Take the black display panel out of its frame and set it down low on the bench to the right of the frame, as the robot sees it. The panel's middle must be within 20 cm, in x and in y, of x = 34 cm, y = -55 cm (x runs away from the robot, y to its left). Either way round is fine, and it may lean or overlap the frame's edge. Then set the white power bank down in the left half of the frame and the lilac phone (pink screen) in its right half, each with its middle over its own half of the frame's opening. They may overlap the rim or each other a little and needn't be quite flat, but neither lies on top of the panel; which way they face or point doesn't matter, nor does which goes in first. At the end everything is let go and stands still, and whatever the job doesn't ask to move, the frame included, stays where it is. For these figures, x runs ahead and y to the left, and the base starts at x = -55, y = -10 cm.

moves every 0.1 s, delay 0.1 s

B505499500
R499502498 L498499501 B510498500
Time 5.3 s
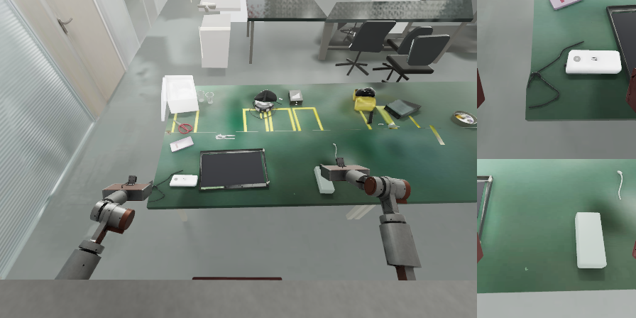C552 R607688386501567574600497502084e612650249 L391700369497566575600503502084e391652230 E500552

R499502498 L498499501 B515497500
R499501498 B518497500
B519496500
B520495500
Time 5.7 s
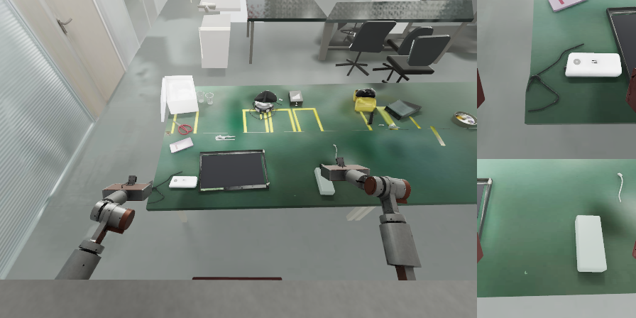C552 R607688386501567574600497502084e612650248 L391700369497566575600503502084e391652230 E500552

B520495500
B520495500
B520495500
B520495500
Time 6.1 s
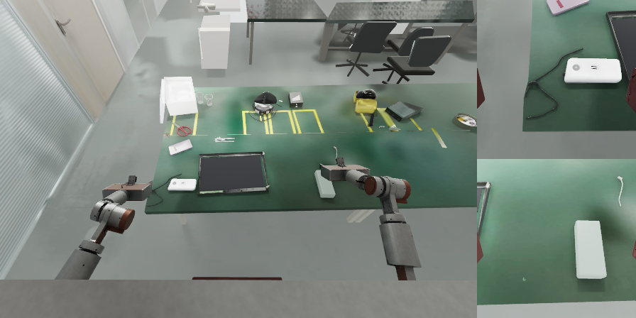C552 R607688386501567574600497502084e612650248 L391700369497566575600503502084e391652230 E500552

B520495500
B520495500
B520495500
B520495500
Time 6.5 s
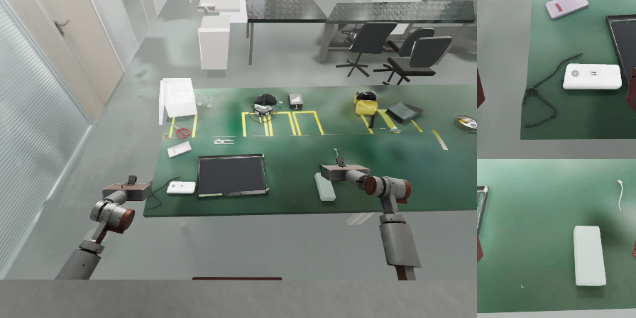C552 R607688386501567574600497502084e612650248 L391700369497566575600503502084e391652230 E500552

B520495500
B520495500
B520495500
B520495500
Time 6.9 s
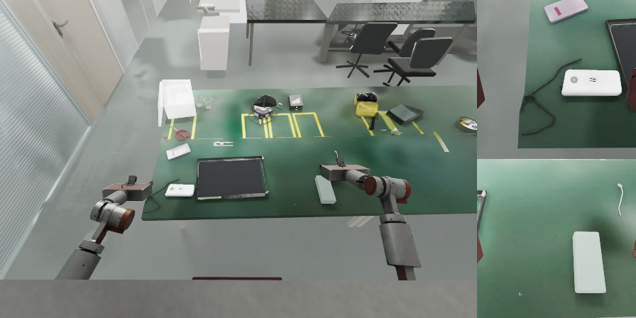C552 R607688386501567574600497502084e612650248 L391700369497566575600503502084e391652230 E500552

B520495500
B519495500
B519495500
B519495500
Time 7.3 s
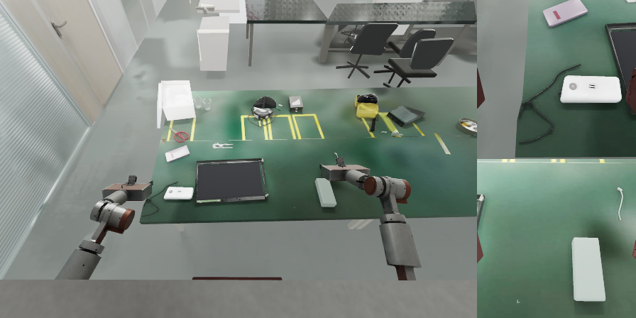C552 R607688386501567574600497502084e612650248 L391700369497566575600503502084e391652230 E500552

B520495500
B520495500
B520495500
B520494500
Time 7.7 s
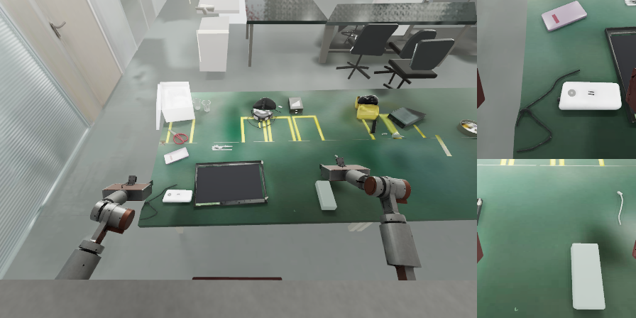C552 R607688386501567574600497502084e612650248 L391700369497566575600503502084e391652230 E500552

B520494500
B520495500
B520495500
B520495500
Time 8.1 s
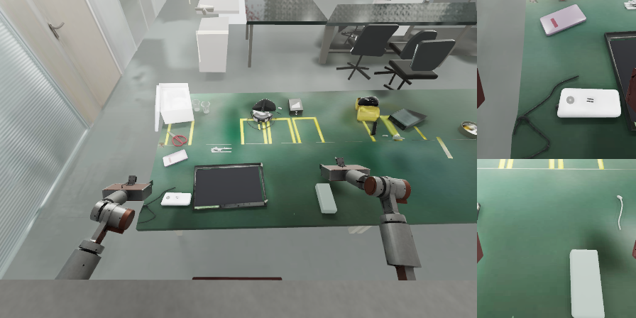C552 R607688386501567574600497502084e612650248 L391700369497566575600503502084e391652230 E500552

B520495500
B520495500
B520495500
B520495500
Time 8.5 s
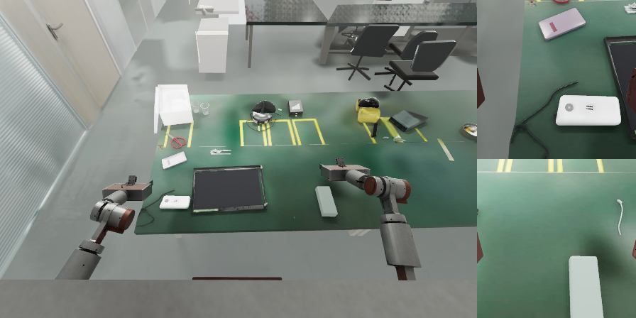C552 R607688386501567574600497502084e612650248 L391700369497566575600503502084e391652230 E500552

B520495500
B520495500
B520495500
B520495500
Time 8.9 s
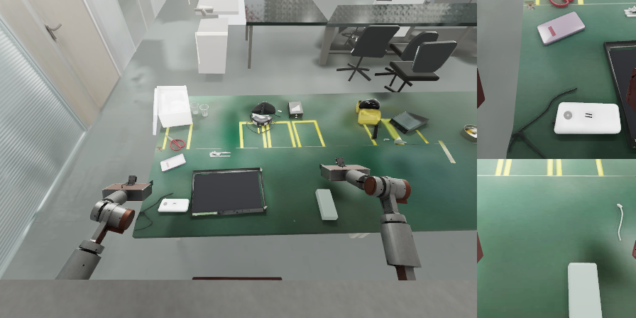C552 R607688386501567574600497502084e612650248 L391700369497566575600503502084e391652230 E500552

B520495500
B520495500
B520495500
B520495500
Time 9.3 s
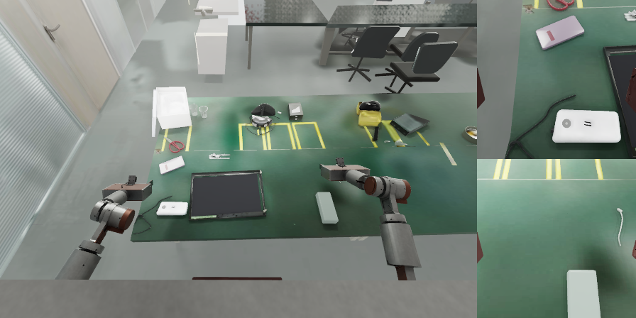C552 R607688386501567574600497502084e612650248 L391700369497566575600503502084e391652230 E500552

B520495500
B520495500
B520494500
B520494500
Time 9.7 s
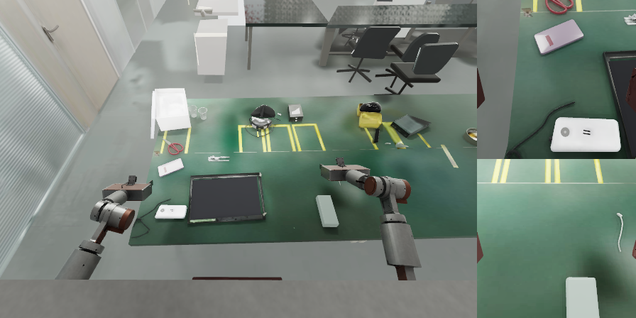C552 R607688386501567574600497502084e612650248 L391700369497566575600503502084e391652230 E500552

B520494500
B520495500
B520495500
B520495500
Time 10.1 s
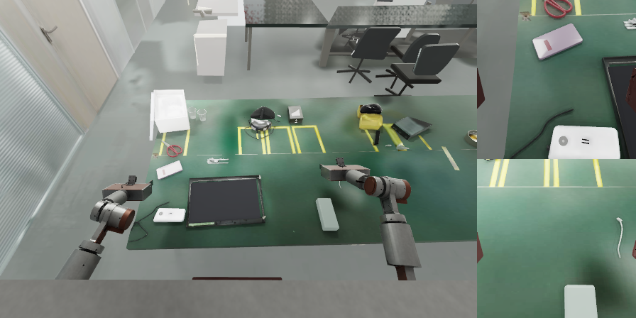C552 R607688386501567574600497502084e612650248 L391700369497566575600503502084e391652230 E500552

B520495500
B520495500
B520495500
B519495500
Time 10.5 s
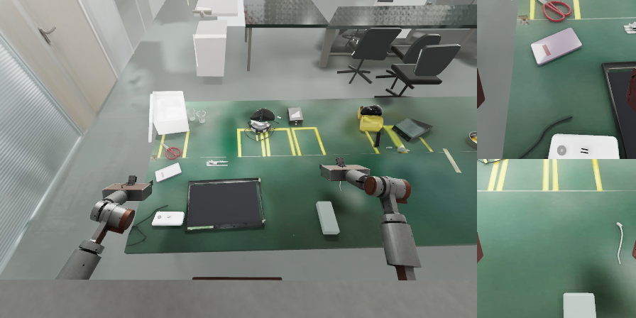C552 R607688386501567574600497502084e612650248 L391700369497566575600503502084e391652230 E500552

B519495500
B519495500
B520495500
B520495500
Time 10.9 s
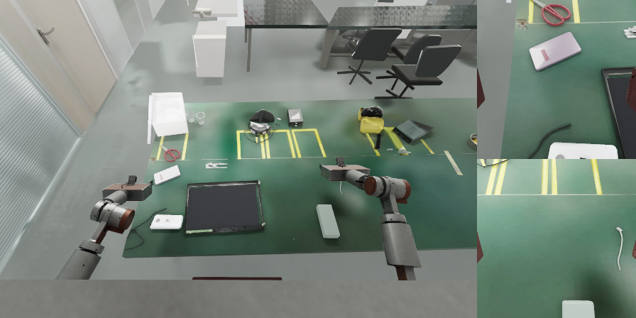C552 R607688386501567574600497502084e612650248 L391700369497566575600503502084e391652230 E500552

B520495500
B520495500
B520495500
B520495499
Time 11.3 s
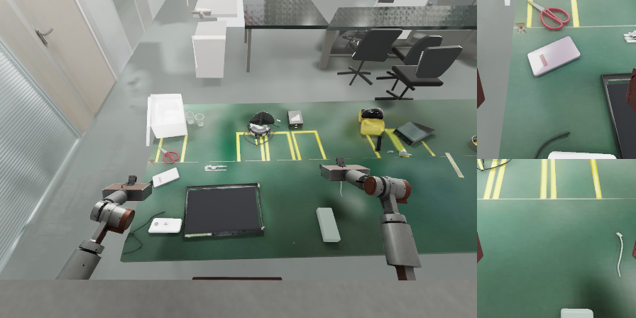C552 R607688386501567574600497502084e612650248 L391700369497566575600503502084e391652230 E500552

B520495500
B520495500
B520495500
B520495500
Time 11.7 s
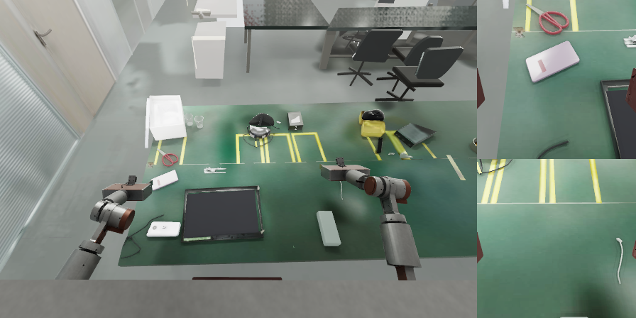C552 R607688386501567574600497502084e612650248 L391700369497566575600503502084e391652230 E500552

B520495500
B520495500
B520495500
B520495500
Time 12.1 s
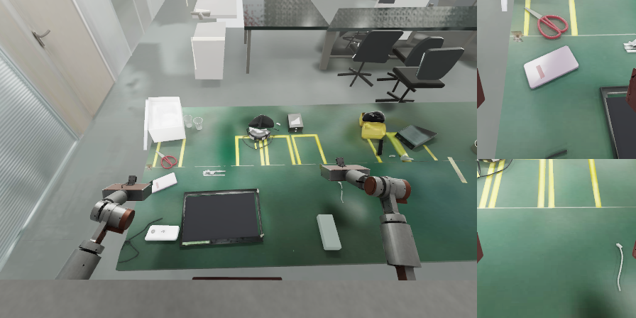C552 R607688386501567574600497502084e612650248 L391700369497566575600503502084e391652230 E500552

B520495500
B520495500
B520495500
B520494500
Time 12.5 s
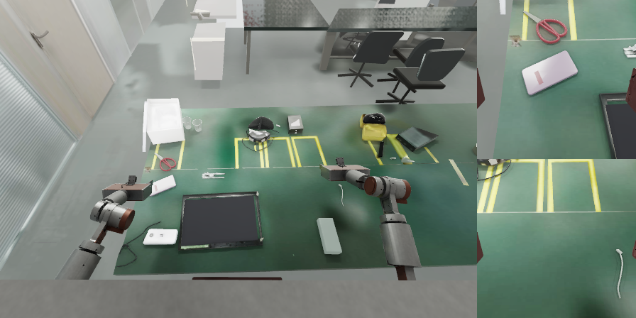C552 R607688386501567574600497502084e612650248 L391700369497566575600503502084e391652230 E500552

B520494500
B515495500
B510497500
B505498500
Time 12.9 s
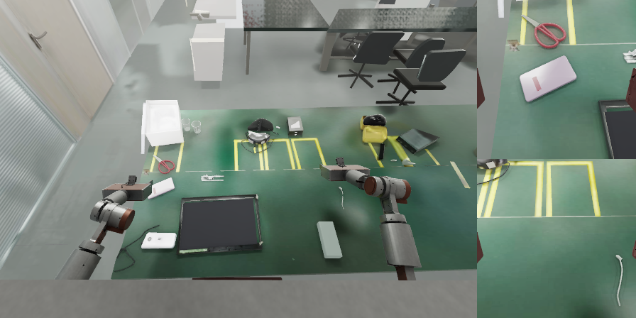C552 R607688386501567574600497502084e612650248 L391700369497566575600503502084e390652230 E500552

hold
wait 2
L505507499497500499500e501500504
L516524497490499496500e503500516
L530541493482499493500e505499529
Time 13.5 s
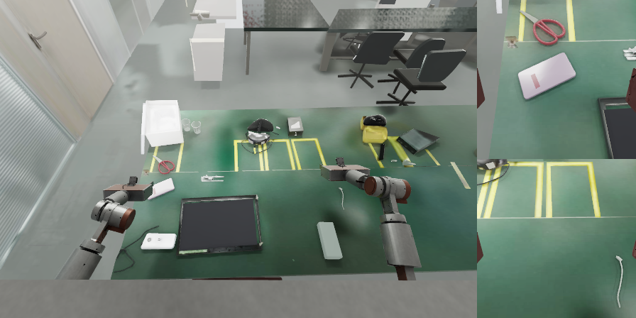C552 R607688386501567574600497502084e612650248 L393703368497570571600501503084e391652233 E500552

L541550486475500492500e506497540
L546548477471500493500e508494547
L545540469469501495500e509491549
L538528466469502497500e508489549
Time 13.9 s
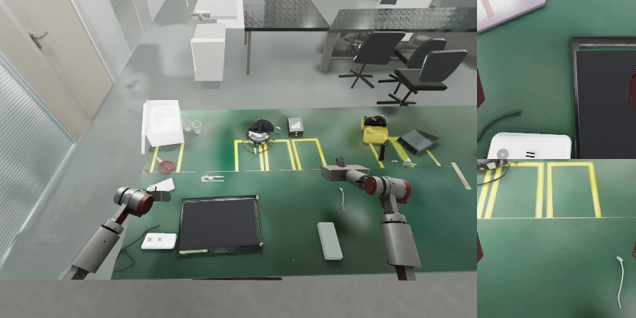C552 R607688386501567574600497502084e612650248 L410724359506592538600492505084e393650249 E500552

L529515467472502499500e507487544
L519505473479501501500e506489533
L510500484488501501500e504493519
L504499495496501500500e501497507
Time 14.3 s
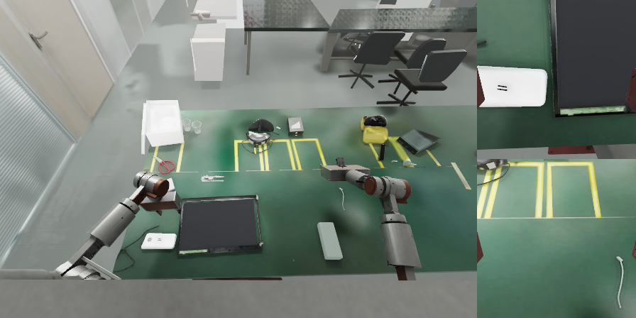C552 R607688386501567574600497502084e612650248 L421731346507600503600493506084e396646265 E500552

hold
hold
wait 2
R497504501499500501500e498500503
R486515502496500503500e493499509
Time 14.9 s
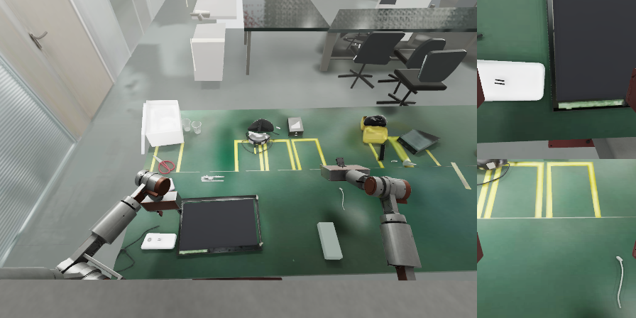C552 R607688385501567574600497502084e611650249 L422731345507600501600493505084e396646266 E500552

R472530502491501505500e486498517
R458538503488500507500e480496526
R445545501485500508500e475493532
R435546497482500507500e470489537
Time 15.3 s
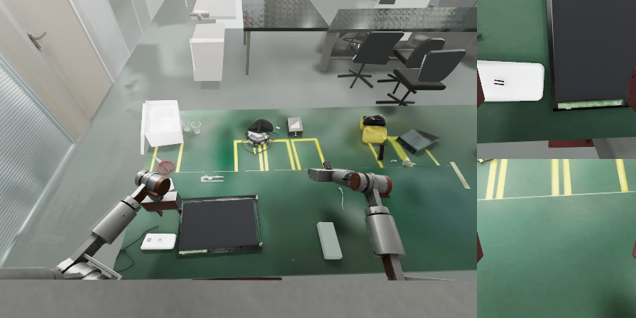C552 R590705386494580560600508500084e603648259 L422731345507600501600493505084e396646266 E500552

R428543492480498505500e467486540
R426538485480497504500e465482541
R430531479480497502500e465479538
R437525474480498499500e466476537
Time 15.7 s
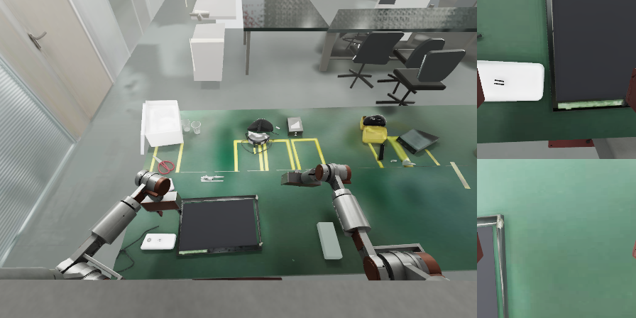C552 R563722380488592536599513499084e591642273 L422731345507600501600493505084e396646266 E500552

R447517472482497496500e467475533
R457511471484497494500e469475529
R469506473487498494500e474477523
R480502477490498494500e479480518
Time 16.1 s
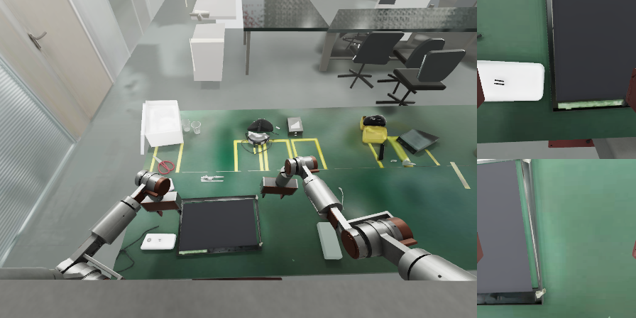C552 R542730367493599510600507499084e578632286 L422731345507600500600493505084e396646266 E500552

R488501482492498495500e484484513
R494500490495499496500e490489509
R498498497e496496503
R500499500
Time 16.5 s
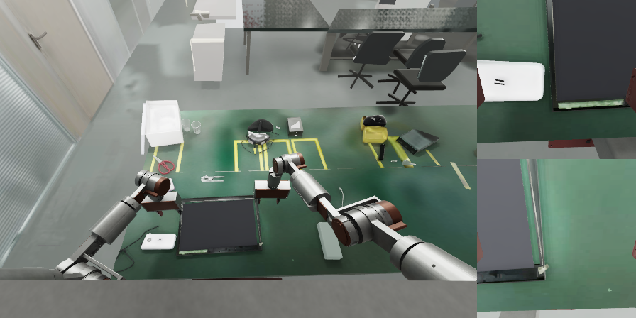C552 R538730360500600500600500501084e572626291 L422731345507600500600493505084e396646266 E500552

hold
hold
hold
R498503505500500500492 L500505500500500500491
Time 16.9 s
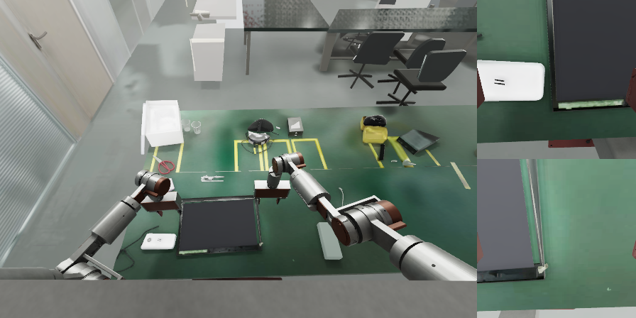C552 R538730361500600500600500501084e571624293 L422731345507600500600493505084e396646266 E500552

R496507509500500500492 L499509500500500500491
R496508510 L500510500
R495506512 L500510500
R495504514e497508509 L500510500
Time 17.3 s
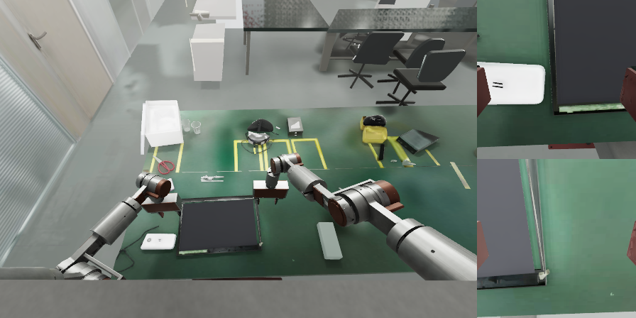C552 R536731365500600500600500500078e567615301 L422733345507600500600493505077e396646266 E500552

R496509513e499517506 L500513500
R498507507 L500508499
R497506508e500505506 L500508499
R496507510e500511506 L500510500
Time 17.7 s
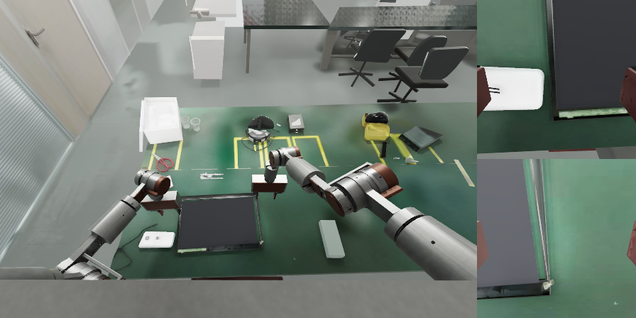C552 R535727368500600499600500500078e565609304 L422729346507600501600492505077e396646266 E500552

R497510511e500516506 L500513500
R497510511e500516505 L500513500
R496511511 L500513500
R495511511 L500512500
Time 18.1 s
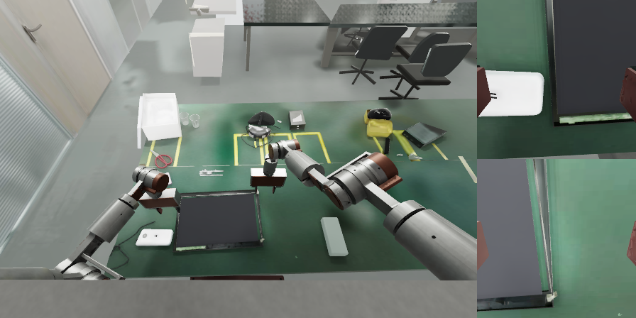C552 R533721372499600501600501500078e563604307 L422723346507600501600493505077e396646266 E500552

R497507507 L500508500
R498507507 L500509500
R496509510e501519504 L500512500
R496510511e500519503 L500513500
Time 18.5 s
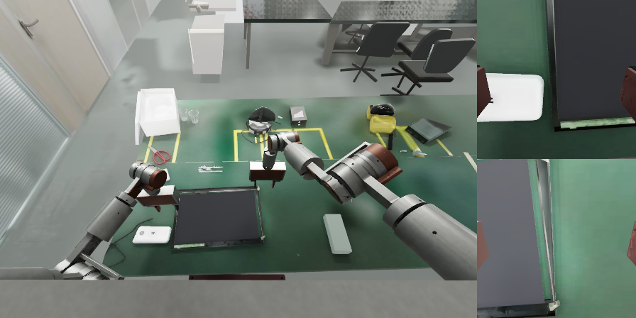C552 R532714375500600500600500500078e562601308 L422718345507600501600493505077e396646266 E500552

R496510511 L500512500
R496510510 L500511500
R497509509 L500511500
R497508509 L500509500
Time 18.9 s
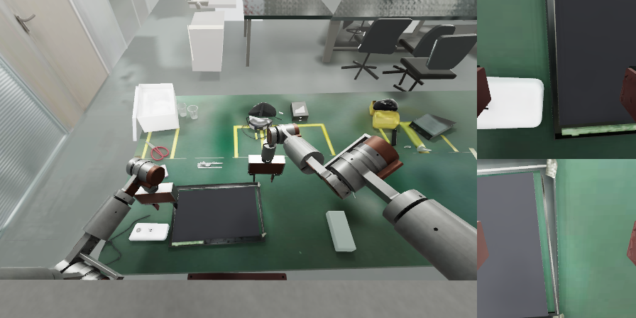C552 R530707379499600501600501501078e561598310 L422711345507600500600493505077e396645267 E500552

R497508508 L500508500
R498508507 L500508500
R499508507 L500508500
R499507506 L500507500
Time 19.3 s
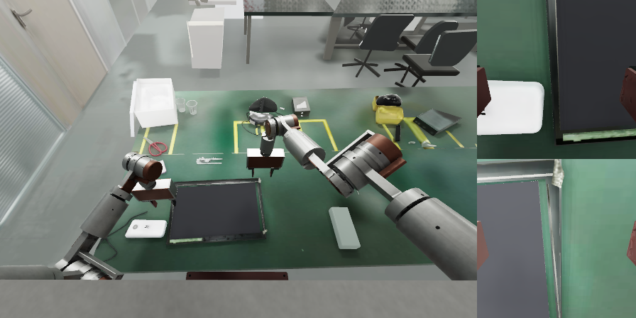C552 R529700381499600501600501501078e563598311 L422705345507600500600493505077e396645268 E500552

R498506505 L500507501
R498506505 L500506501
R499506505 L500506500
R499505505 L501505500
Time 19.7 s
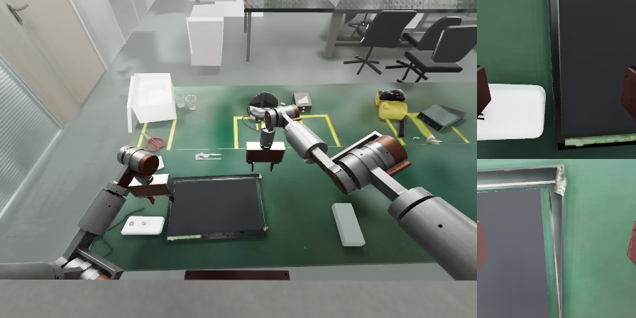C552 R528691383500600501600500502078e564596312 L422697345507600500600493505077e396644270 E500552

R499505504 L501505500
R498504503 L500505501
R498504502 L500505500
R499504503 L500504500
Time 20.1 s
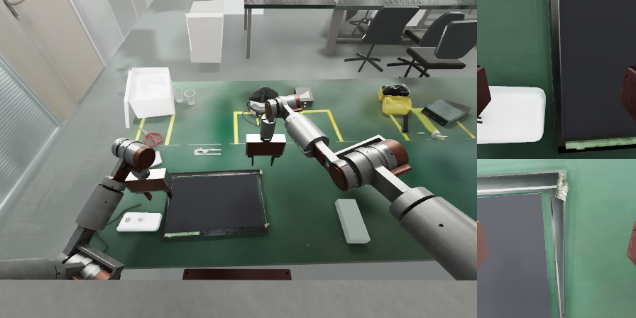C552 R528682385500600500600500501078e564594312 L422688345507600500600493505077e396643272 E500552

R499504502e498501500 L500503500e500504501
R499504502e498501500 L501504500e500503501
R499503502e499493500 L501504501e499496498
R498503502e499496500 L500503501e499498499
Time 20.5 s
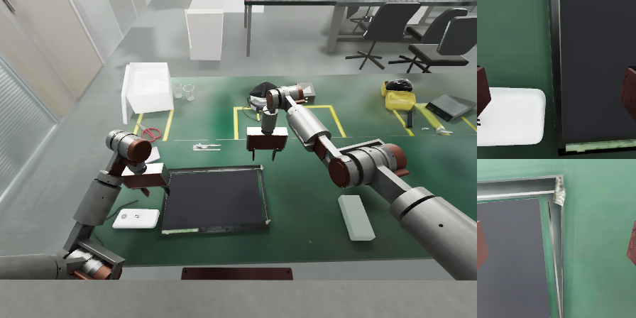C552 R528675386500600500600500500078e564592313 L422681345507600500600493505077e397641275 E500552

R499503501e499492500 L500502500e499495497
R499503502e499497500 L500503500e500500498
R499502502e499494500 L500502500e499497498
R499504502e499499500 L500504500e499502500
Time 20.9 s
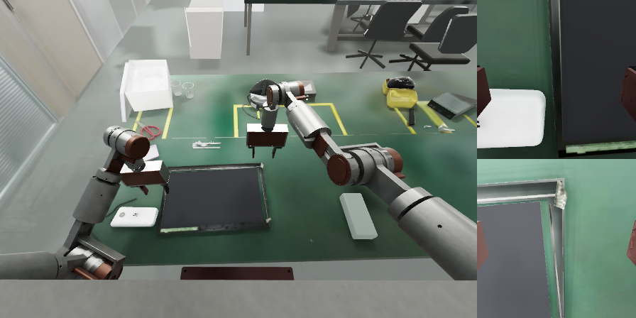C552 R528671387500600500600500500078e562590313 L422677345507600500600493505077e397641277 E500552

R499502502e498505500 L500502500e500506502
R499503502e499500500 L500503500e500502500
R499503501e500494500 L500503500e499497498
Re501492501 Le499494497
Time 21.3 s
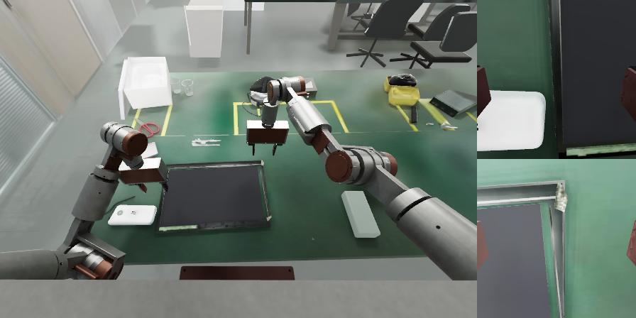C552 R528668387500600500600500500078e561588312 L422674345507600500600493505077e397640278 E500552

Re502493501 Le499494497
Re504496501 Le500494497
Re504497501 Le501494497
Re504496501 Le501494497
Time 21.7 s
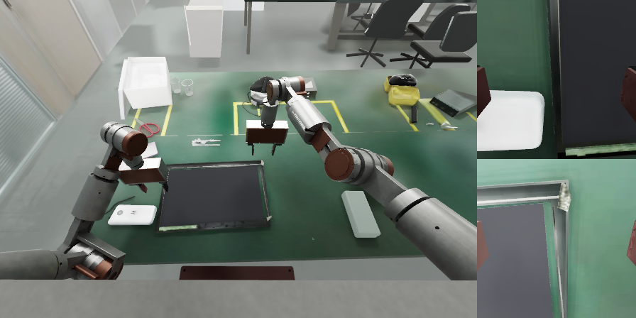C552 R527668387499600500600501500078e560588312 L422674345507600500600493505077e397640278 E500552

R502501500500501500500e500502499
R506503500500503500500e501509497
R512505498500505500500e504517495
R516506496500506501500e505526491
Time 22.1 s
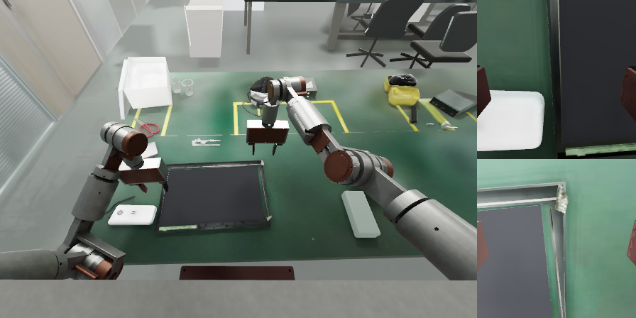C552 R529668387499600501600501497078e561592311 L422674345507600500600493505077e397640278 E500552

R516507492500506501500e507530489
R513507487500505501500e508534486
R508507481500503502500e509537483
R503506475501500502500e510539479
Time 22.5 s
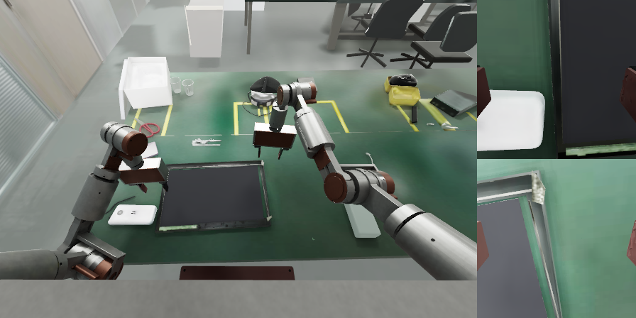C552 R534670382497600501599503490078e564606305 L422674345507600500600493505077e397640278 E500552

R497506467501498502500e511539476
R491506461500496502500e510536475
R489506457499493501500e510532476
R488505457499492501500e509527478
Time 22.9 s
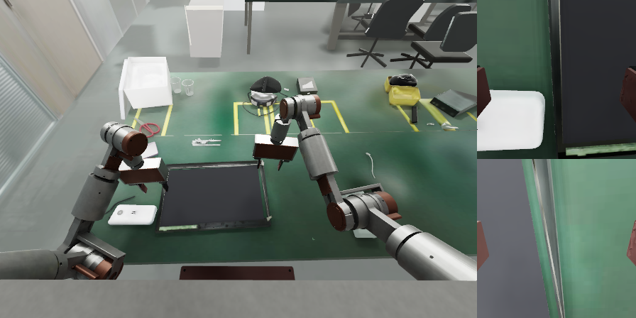C552 R532671368494600502600506496078e568619296 L422674345507600500600493505077e397640278 E500552

R489504461499493501500e508523480
R491504468499495501500e506517484
R495503481499497501500e504510490
R500501494e501504497
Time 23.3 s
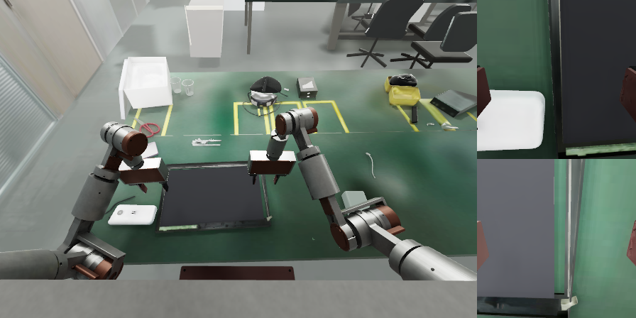C552 R527673353493600500600507506078e571628289 L422674345507600500600493505077e397640278 E500552

hold
R502500502
R501501502
R501501502
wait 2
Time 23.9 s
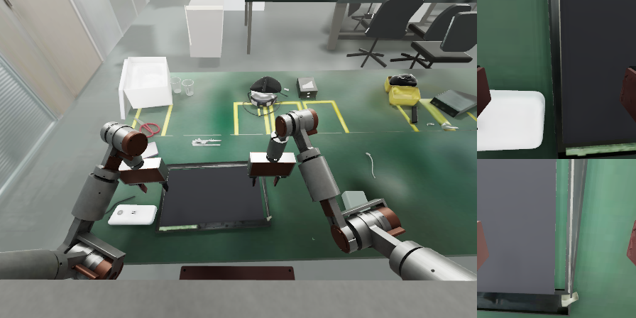C552 R527673352492600499600508506078e571628288 L422674345507600500600493505077e397640278 E500552

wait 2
R496504500 L505504501
R491507500 L509508502500499500500
R489509501 L510509502
R489509501 L510509502
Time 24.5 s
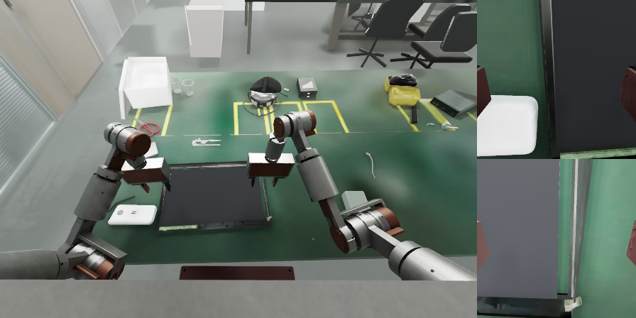C552 R525675352492600499600508506078e571628288 L424675346508600501600492506077e398640278 E500552

R493506501e505499504 L507506502
R493505501e507499506 L507505501500499500500
R493506502 L508506502
R492507501 L507507502
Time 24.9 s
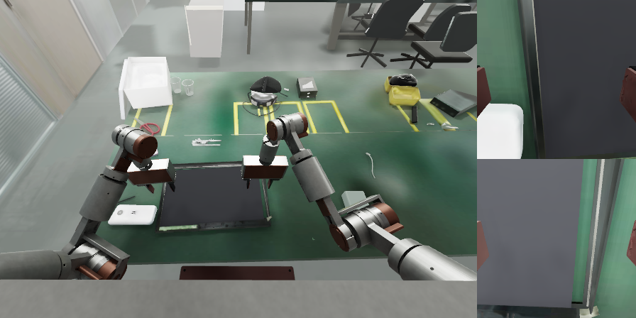C552 R521678352492600499600508506078e570627289 L428678347508600501600492506077e400640278 E500552

R493506500 L506506501500499499500e496500501
R494505500 L506506501e495500501
R494505501e504499504 L505505501
R495504501e506499505 L504504501
